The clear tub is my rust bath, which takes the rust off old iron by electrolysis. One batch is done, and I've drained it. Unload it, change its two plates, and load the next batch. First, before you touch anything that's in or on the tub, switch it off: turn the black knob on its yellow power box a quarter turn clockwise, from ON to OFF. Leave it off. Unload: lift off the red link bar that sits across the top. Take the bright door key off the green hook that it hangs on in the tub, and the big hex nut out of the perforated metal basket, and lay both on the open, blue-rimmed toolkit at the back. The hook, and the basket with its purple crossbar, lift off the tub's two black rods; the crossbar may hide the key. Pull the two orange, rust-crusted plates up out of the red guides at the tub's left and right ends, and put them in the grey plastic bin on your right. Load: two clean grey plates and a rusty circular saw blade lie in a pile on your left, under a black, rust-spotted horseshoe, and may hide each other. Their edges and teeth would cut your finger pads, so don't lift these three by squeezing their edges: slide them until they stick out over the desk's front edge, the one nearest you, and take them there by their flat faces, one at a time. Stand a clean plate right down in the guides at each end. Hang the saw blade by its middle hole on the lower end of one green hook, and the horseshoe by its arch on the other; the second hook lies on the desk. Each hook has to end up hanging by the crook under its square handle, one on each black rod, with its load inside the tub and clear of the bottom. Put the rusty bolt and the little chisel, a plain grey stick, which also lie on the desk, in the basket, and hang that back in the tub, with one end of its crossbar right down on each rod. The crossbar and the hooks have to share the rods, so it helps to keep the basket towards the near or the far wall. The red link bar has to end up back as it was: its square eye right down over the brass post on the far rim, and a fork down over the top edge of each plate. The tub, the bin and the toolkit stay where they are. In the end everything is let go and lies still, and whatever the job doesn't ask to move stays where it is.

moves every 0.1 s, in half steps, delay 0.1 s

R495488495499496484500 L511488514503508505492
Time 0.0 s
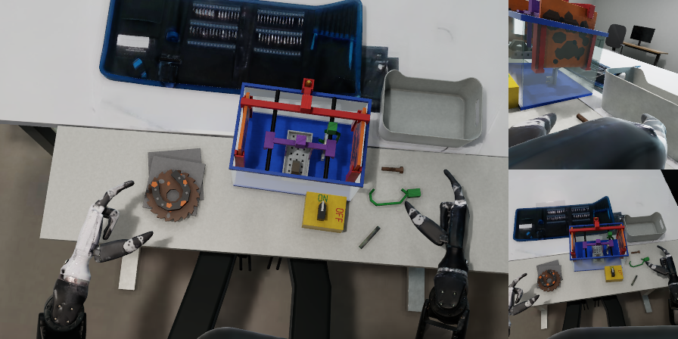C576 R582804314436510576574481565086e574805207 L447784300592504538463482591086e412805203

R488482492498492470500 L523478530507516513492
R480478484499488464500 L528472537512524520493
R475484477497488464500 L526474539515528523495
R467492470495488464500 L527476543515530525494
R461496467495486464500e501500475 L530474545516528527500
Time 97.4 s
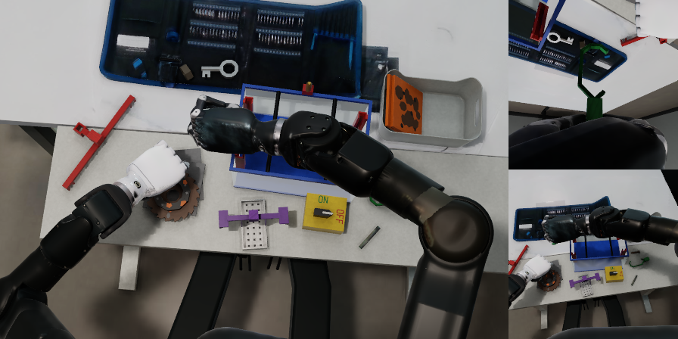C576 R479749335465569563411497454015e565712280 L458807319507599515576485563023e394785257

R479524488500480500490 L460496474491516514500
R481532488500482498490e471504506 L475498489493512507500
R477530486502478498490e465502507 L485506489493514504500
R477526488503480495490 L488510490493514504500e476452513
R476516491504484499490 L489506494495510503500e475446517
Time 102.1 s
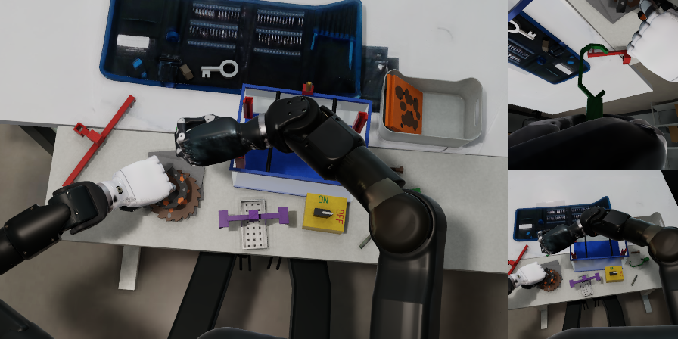C576 R470760330447568551431501427015e551716283 L452806312507600501586493551012e379758261

L503500504500476471492e485512468
L500508498496474472492e489518466
L502506500498474472492
L506506501500476469492
L508508498498476470492
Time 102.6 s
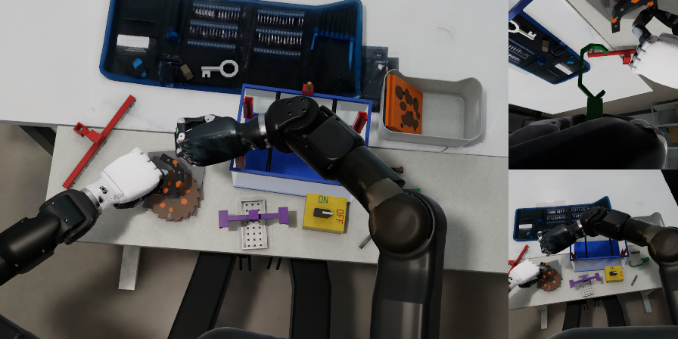C576 R470760330447568551431501427015e551716283 L452803315530595508568472568012e376761255

L510508498498476470492
L512502498500476469492
L512500498502476469492
L511496496501476467492e519564451
L511496496501478467492e526570448
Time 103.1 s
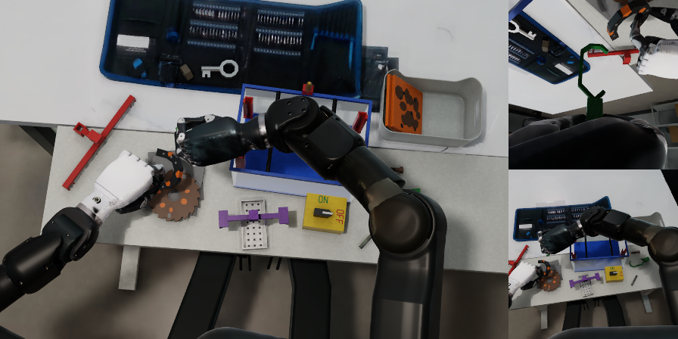C576 R470760330447568551431501427015e551716283 L454801317551583520542455579012e378771246

L513492495501478465492
L513490493501476465492
L513484493503476467492
L513484493503478467492e550572447
L513482495503480465492e562576444
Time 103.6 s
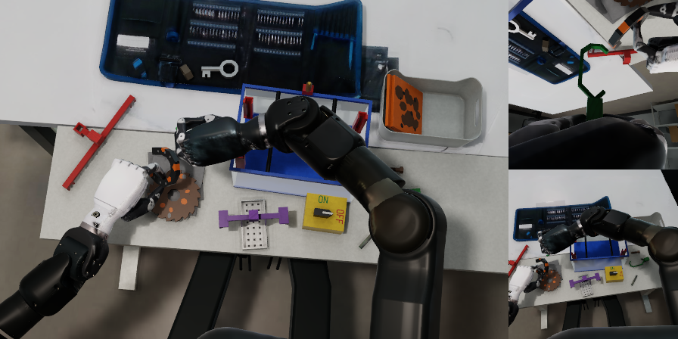C576 R470760330447568551431501427015e551716283 L456797317567565535511444582012e384785236

L513482493503478463492
L513480493503478465492
L513478495505478464492
L514478497505480464492e594564452
L514480497503480463492e608566451
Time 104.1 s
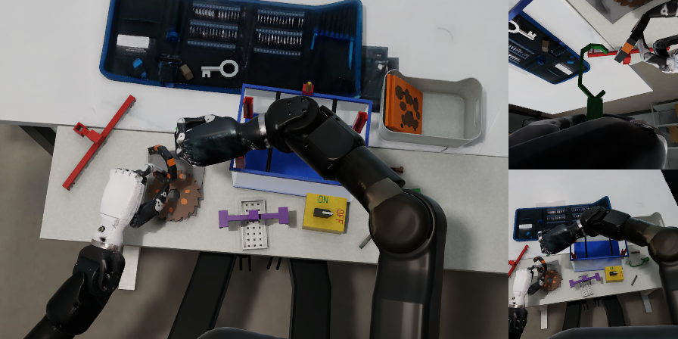C576 R470760330447568551431501427015e551716283 L458791317575542551479442578012e399799225

L514482499504480460492
L514484499505480462492
L513486502505480464492e612538469
L515488503503480463492e625534470
L515492505503482465492
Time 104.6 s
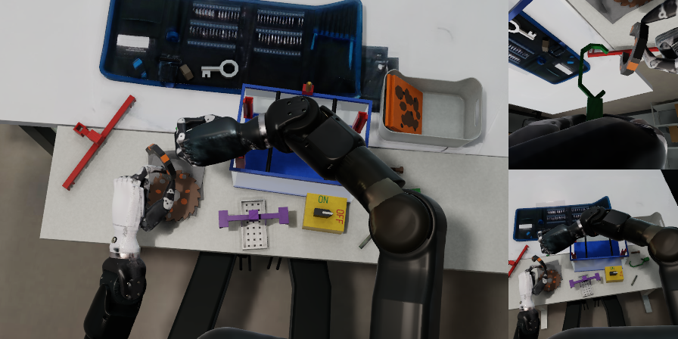C576 R470760330447568551431501427015e551716283 L460787317573516566449449569012e422811217

L516494507504484469492
L514496507503488475492e586508491
L509498504502494487492e560504494
L506498501499498494492
hold
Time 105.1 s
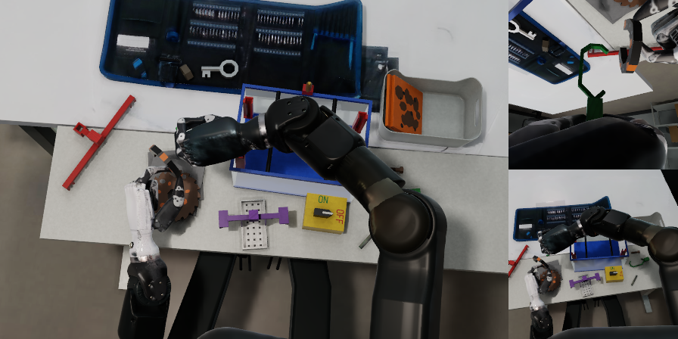C576 R470760330447568551431501427015e551716283 L462786318568501574433460562012e441814214

hold
hold
hold
hold
hold
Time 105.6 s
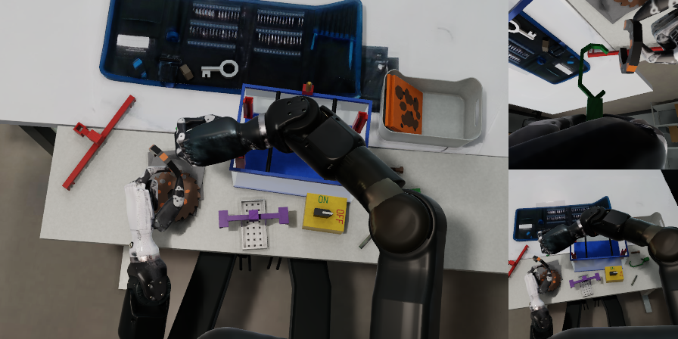C576 R470760330447568551431501427015e551716283 L462786318568501574433460562012e442814214

L513496514502498500492
L524492526
L529492531
L528492529504498497492e544500528
L526496527e546498523
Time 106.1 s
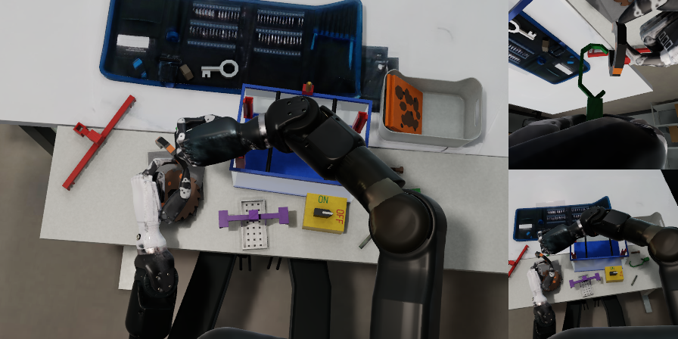C576 R470760330447568551431501427015e551716283 L466785322567501574433459561012e445814218

L525498523
L518498517
L510504510
L508510509
L507512507
